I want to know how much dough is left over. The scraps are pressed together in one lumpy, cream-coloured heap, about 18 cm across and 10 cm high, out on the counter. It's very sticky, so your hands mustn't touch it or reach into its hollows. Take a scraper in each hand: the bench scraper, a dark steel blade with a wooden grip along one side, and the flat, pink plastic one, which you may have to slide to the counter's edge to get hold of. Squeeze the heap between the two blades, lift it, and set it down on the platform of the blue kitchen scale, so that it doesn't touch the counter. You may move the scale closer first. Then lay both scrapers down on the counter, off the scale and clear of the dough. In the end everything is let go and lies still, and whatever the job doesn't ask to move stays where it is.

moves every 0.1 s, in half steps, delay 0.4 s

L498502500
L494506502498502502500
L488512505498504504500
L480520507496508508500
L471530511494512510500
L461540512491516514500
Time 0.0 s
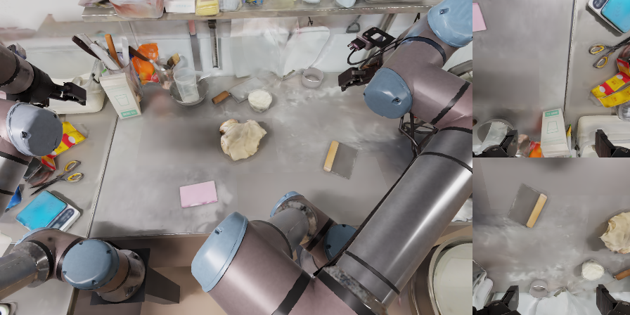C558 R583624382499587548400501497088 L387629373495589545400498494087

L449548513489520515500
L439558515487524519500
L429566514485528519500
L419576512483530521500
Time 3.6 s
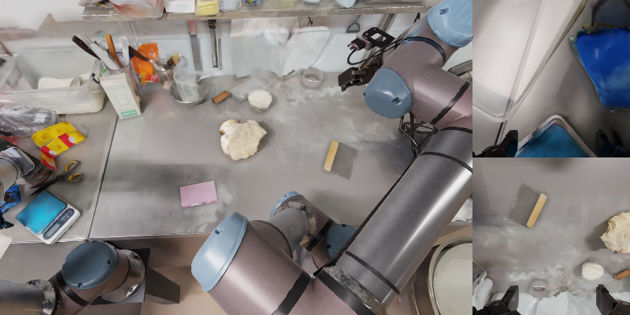C558 R583624382499587548400501497088 L311714325500600500468500595087

hold
hold
hold
hold
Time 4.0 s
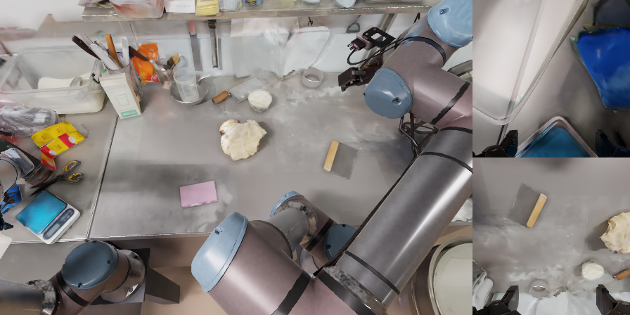C558 R583624382499587548400501497088 L311715324500600500468500595087

L500506498498494508500
L502514494493488516500
L502520492491484524500
L502518494491484522500
L502520494491484522500
L504522494493486520500
L504524494493486520500
L504524494495488520500
L502526496495490516500
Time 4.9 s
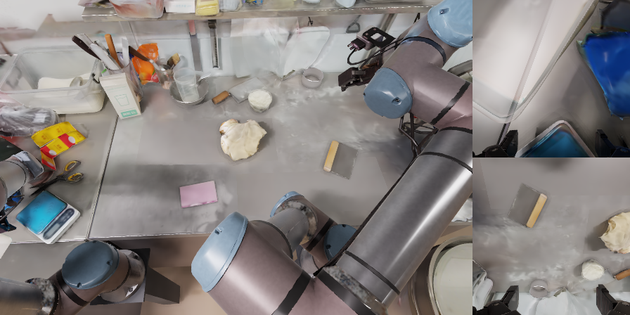C558 R583624382499587548400501497088 L311717323492600495462501593087

L502528498498494510500
L502530500498496506500
L502532502
L502532502
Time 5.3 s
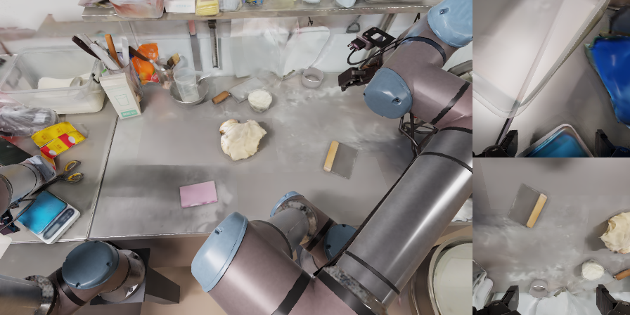C558 R583624382499587548400501497088 L311720322484598492457500590087

L504532502
L504532504
L506532504
L508530504
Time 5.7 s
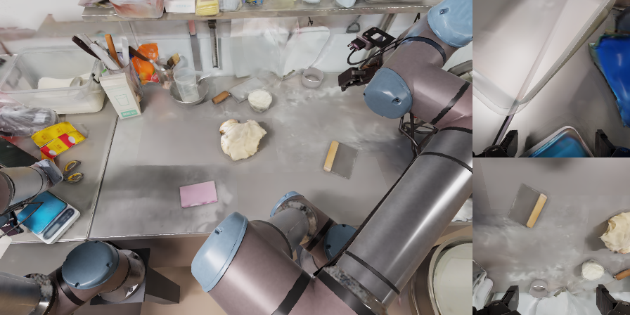C558 R583624382499587548400501497088 L312724322482598491455500590087

L514522505
L520514507
L526508507
L530504507
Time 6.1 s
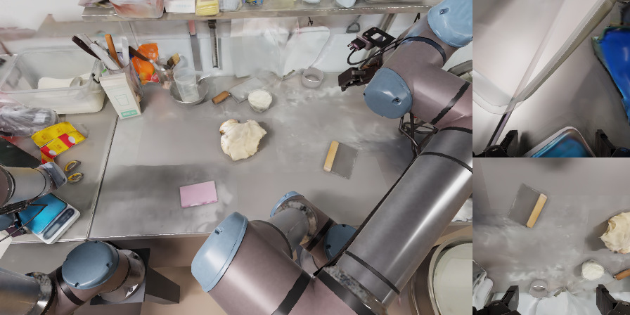C558 R583624382499587548400501497088 L312728323482598491455500589087

L534502508
L534500508
L528500507
L530500505500498500500
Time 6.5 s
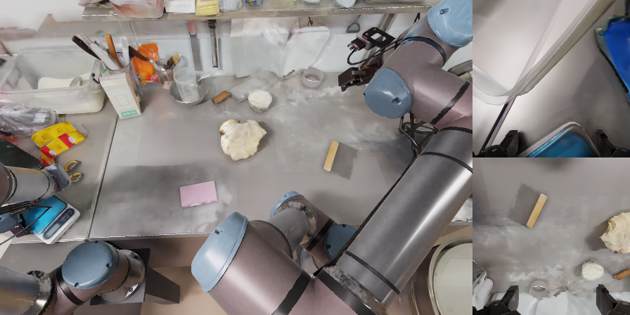C558 R583624382499587548400501497088 L314730323481598490455500589088

L530498505
L532498506500496500500
L534498506
L534498506500494500500
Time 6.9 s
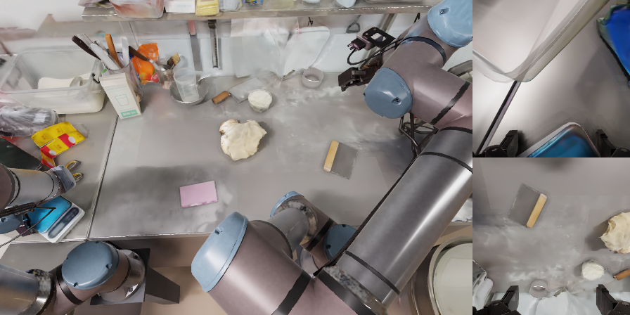C558 R583624382499587548400501497088 L318730324481598490455500589088

L534500506
L530500504
L528500505
L526500503500496498500
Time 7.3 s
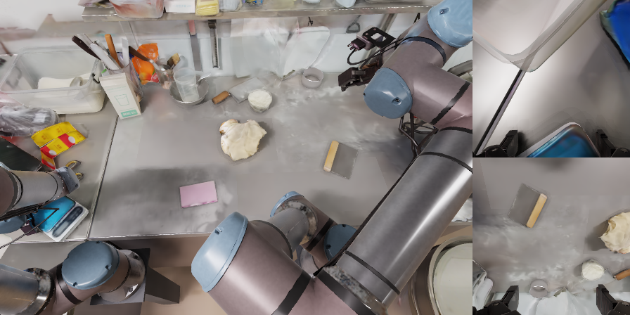C558 R583624382499587548400501497088 L321730324481598490454500589088

L524500505
L500500500500500500500
hold
hold
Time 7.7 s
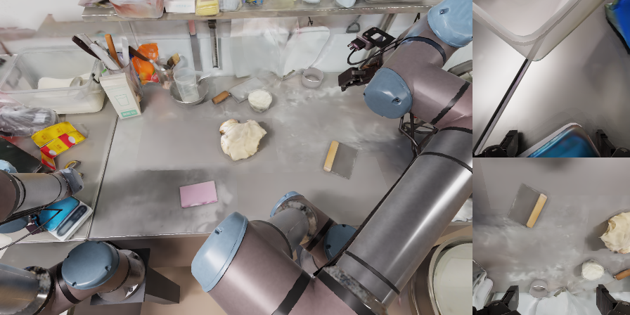C558 R583624382499587548400501497088 L324730325481598490452500588088

hold
hold
hold
hold
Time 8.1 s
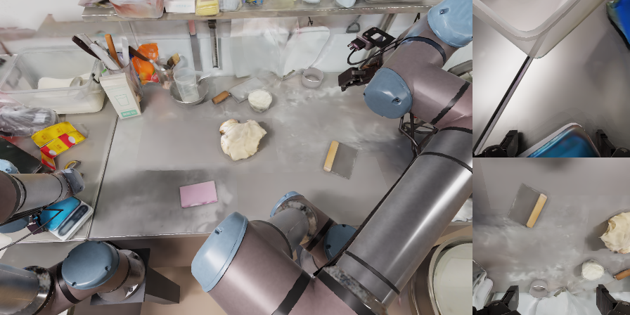C558 R583624382499587548400501497088 L325730325481598490452500588087

hold
hold
L496476500
L492454498
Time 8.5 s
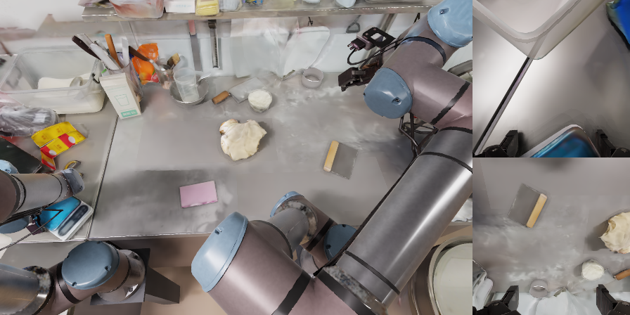C558 R583624382499587548400501497088 L324730325481598490452500588087

L506416502502494500500
L522384509504488500500
L555370527506474498500
L586364542510460497500
L609364556512450497500
L592398545510458497500
L598398547510456497500
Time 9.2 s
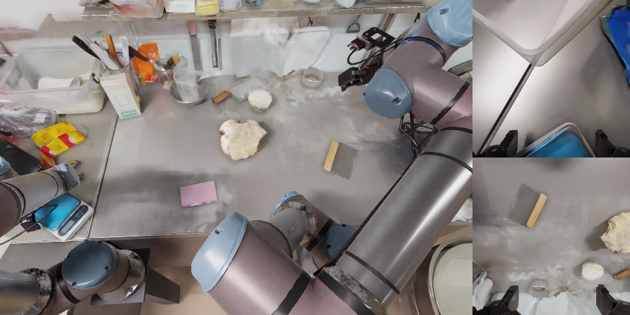C558 R583624382499587548400501497088 L325719326481598490450499586087

L572430534508468498500
L551450523506478498500
L531472512504486500500
L516486505502494500500
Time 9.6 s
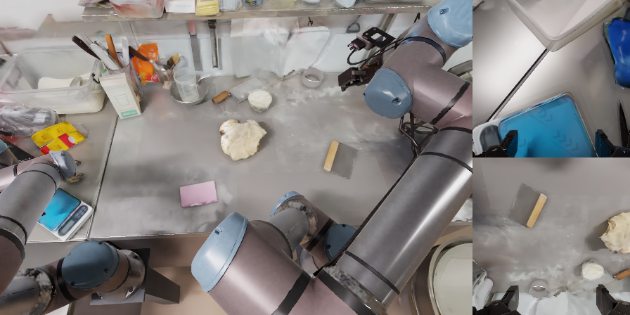C558 R583624382499587548400501497088 L337705332484598491434496575087

L508494502
L504496500
hold
hold
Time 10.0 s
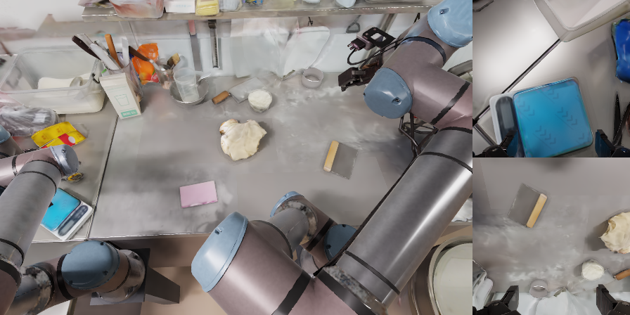C558 R583624382499587548400501497088 L342699335486599492428495569087

hold
hold
hold
L500502502
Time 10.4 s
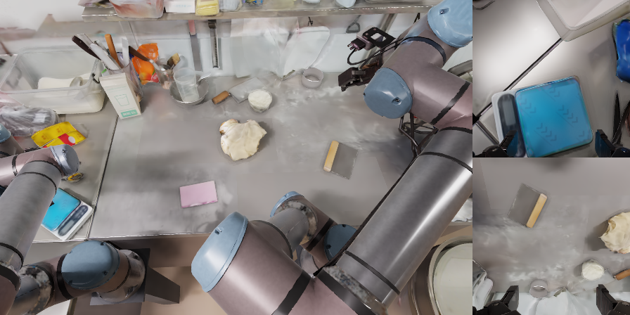C558 R583624382499587548400501497088 L343698335486599492427495569087

L505504510500498500500
L511506521502494500500
L522508535504490500500
L534512550506488500500
L545514564506484498500
L558518577508480498500
L570522586508476498500
L583524594510474499500
